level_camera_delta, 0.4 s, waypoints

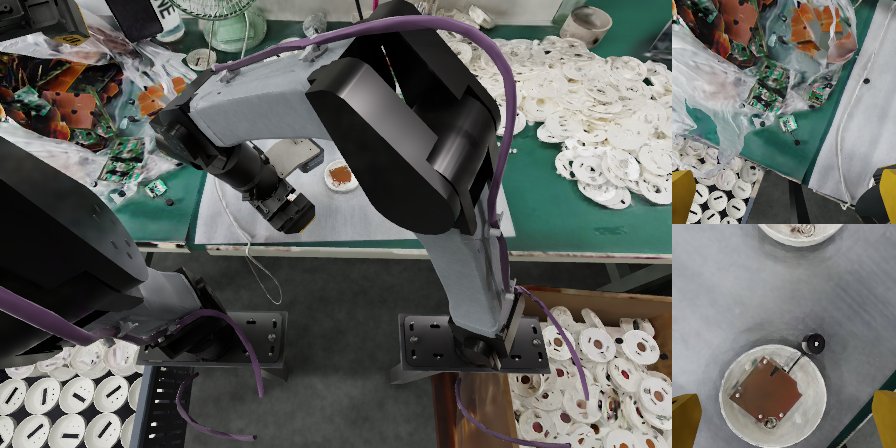R -84 512 304, 28 94 21, 67 -3 -74, 84. L -327 246 329, -17 88 45, 92 -1 38, 93. Camera 768, 0 89 45, 100 0 0

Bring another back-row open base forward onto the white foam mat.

R657466570520487482499 L500500500
